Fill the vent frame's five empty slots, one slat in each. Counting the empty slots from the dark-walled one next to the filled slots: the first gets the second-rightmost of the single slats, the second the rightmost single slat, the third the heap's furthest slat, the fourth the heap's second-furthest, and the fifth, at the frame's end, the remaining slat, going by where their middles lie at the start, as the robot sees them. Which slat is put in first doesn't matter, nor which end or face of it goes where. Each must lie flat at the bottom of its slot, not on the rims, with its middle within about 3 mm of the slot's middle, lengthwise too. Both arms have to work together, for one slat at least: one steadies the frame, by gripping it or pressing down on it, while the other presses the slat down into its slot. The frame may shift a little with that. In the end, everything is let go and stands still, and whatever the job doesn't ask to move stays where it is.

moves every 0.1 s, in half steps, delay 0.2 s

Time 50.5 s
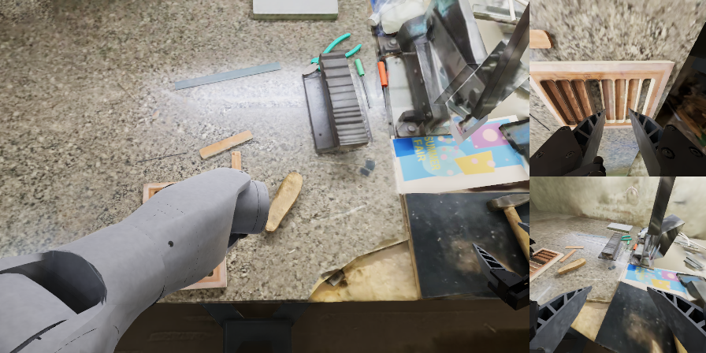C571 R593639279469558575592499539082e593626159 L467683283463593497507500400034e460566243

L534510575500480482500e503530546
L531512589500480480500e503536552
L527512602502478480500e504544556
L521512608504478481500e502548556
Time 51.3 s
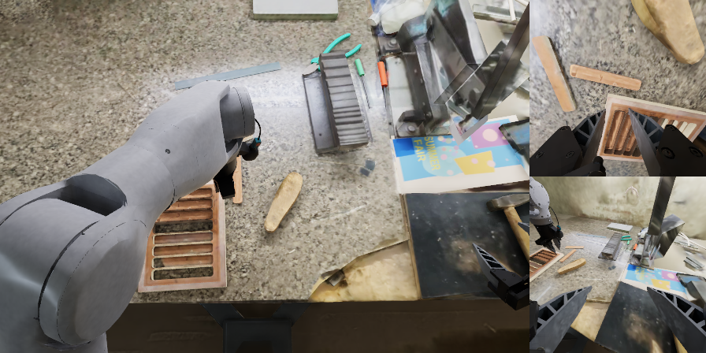C571 R593639279469558575592499539082e593626159 L478686317489599494532498405034e461580261

L500510578507490489500e503548534
L497508565507494493500e503540526
L499506546506498495500e502530518
L499504526e501520512
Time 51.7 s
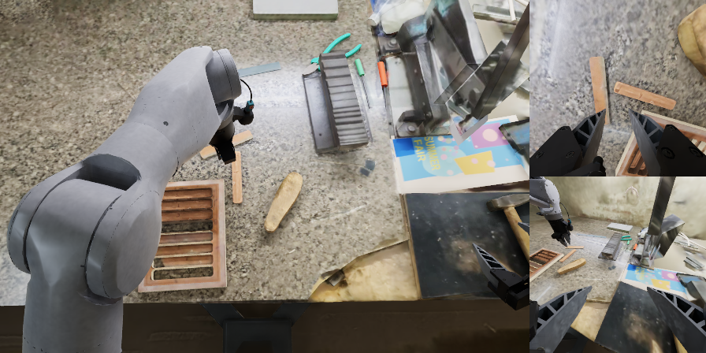C571 R593639279469558575592499539082e593626159 L478688334498600498539499408034e461590268

L499502510e500508504
hold
hold
hold
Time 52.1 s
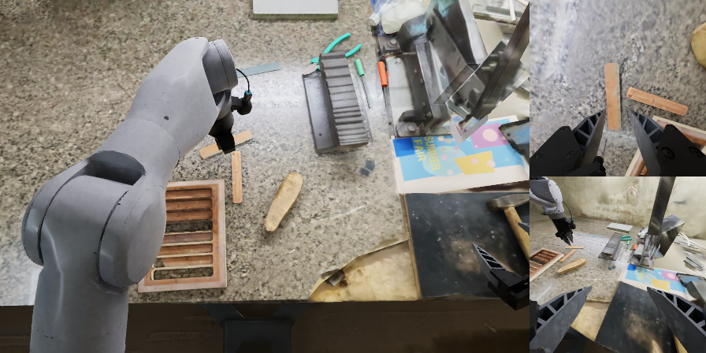C571 R593639279469558575592499539082e593626159 L478688339500600500540500408034e461594271

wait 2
L500512504500496500500
L501524506
L500522504
L500518502500496500500
L500520502
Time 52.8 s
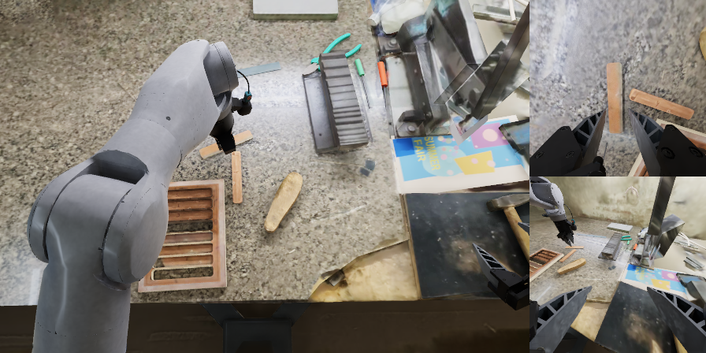C571 R593639279469558575592499539082e593626159 L478692340500600500541500409034e461595272

L502514500e485508508
L502510500e483506508
L504510502
L502512500
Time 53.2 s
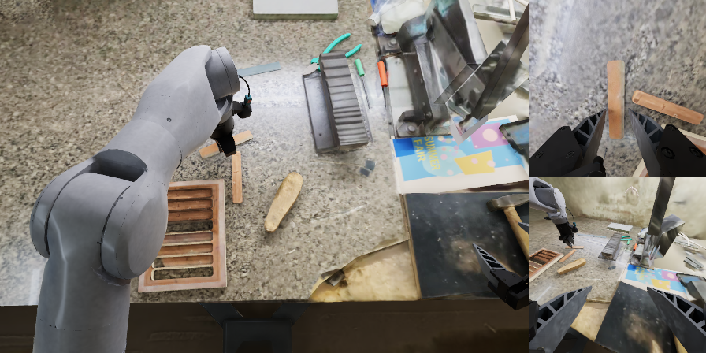C571 R593639279469558575592499539082e593626159 L478694340499600500542500409034e460597273

L502508500
L502504500500500498476
L502500500500500498476
L502500500500500498486
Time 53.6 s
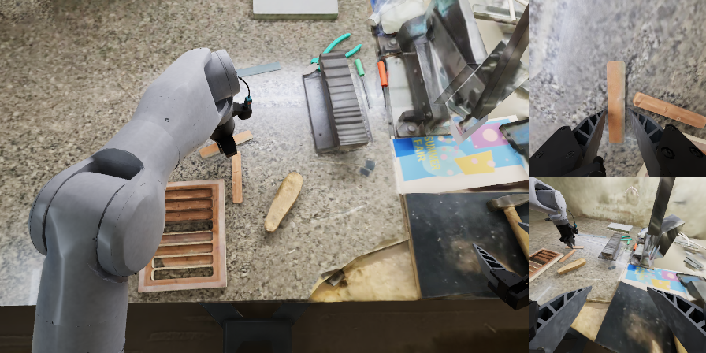C571 R593639279469558575592499539082e593626159 L478696340499600500542500409029e459598273

L504500500500500498493
L502500498500498498493
L502500498500498500493
L502488498
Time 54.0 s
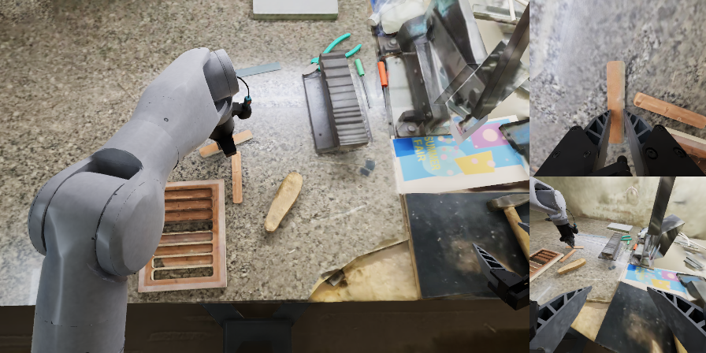C571 R593639279469558575592499539082e593626159 L478696340500600500542500409017e459598273

L504476498
L501460494
L499450490
L499466494
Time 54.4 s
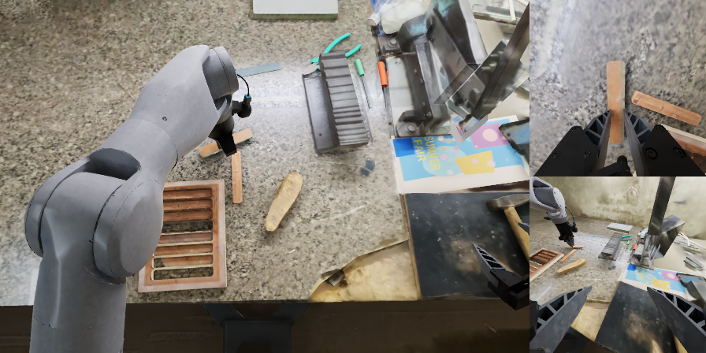C571 R593639279469558575592499539082e593626159 L478693340500600500543500410017e459596272

L500486500e488492497
hold
hold
hold
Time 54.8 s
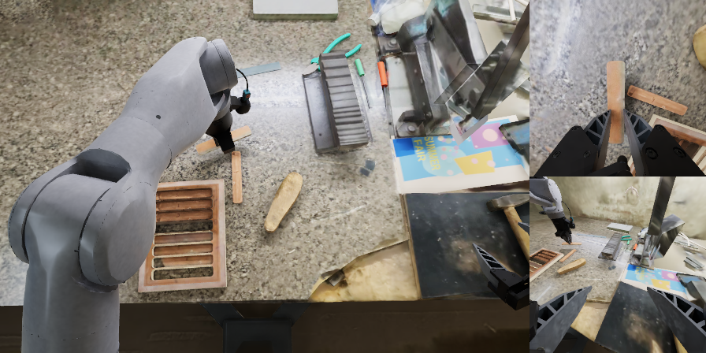C571 R593639279469558575592499539082e593626159 L477687338499600500543500410017e458593271

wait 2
L500500496e498498498
L495500490500504500490e497490494
L492498481500508502490e499480488
L487496471500510504490e500470480
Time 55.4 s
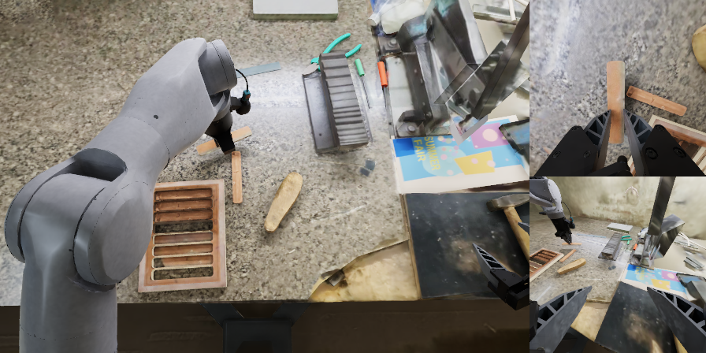C571 R593639279469558575592499539082e593626159 L477688338500600500542500409017e457592270

L484494459500514504490e501462474
L479494450501516506490e500454466
L476494438501516506490e500450460
L473494428498516504490e499448454
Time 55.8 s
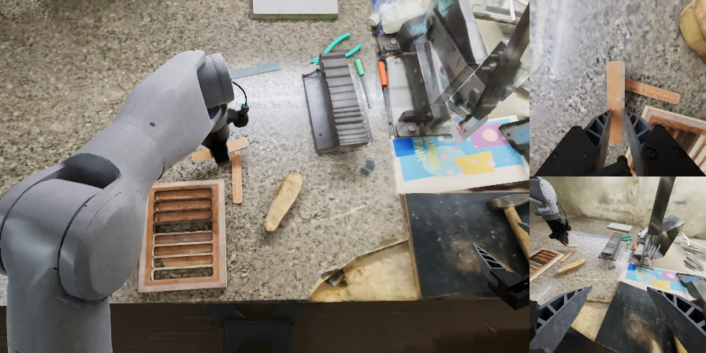C571 R593639279469558575592499539082e593626159 L475688330497600501532502405017e457584265

L470496419498516504490e501446448
L467498413500514502490e500446442
L468498403498514500490e502448438
L467500397498512500490e501452434
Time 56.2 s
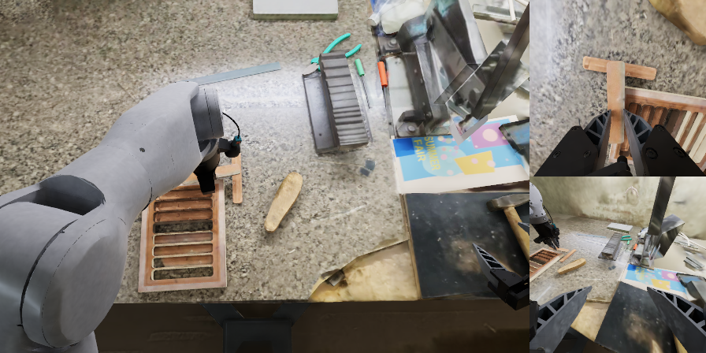C571 R593639279469558575592499539082e593626159 L469688314495600501520502402017e457574255

L469502395500510500490e501456432
L471504392500508498490e501460432
L473504394498506496490e499466434
L476504400498504496490e500472438
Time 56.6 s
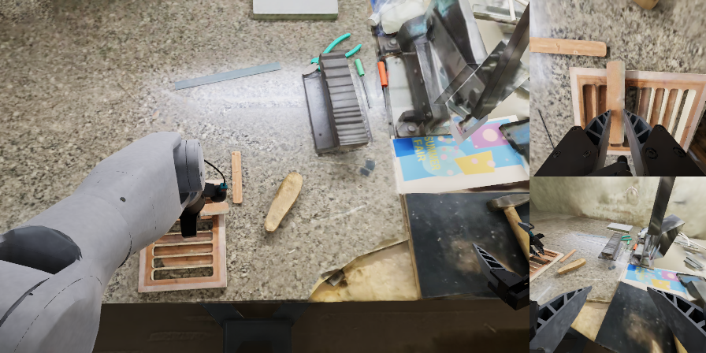C571 R593639279469558575592499539082e593626159 L464689293496600501511502401017e458566243

L479504410500504496490e500478442
L484504419e501482450
L487504433500500498490e502488460
L493504450500500496490e501492470
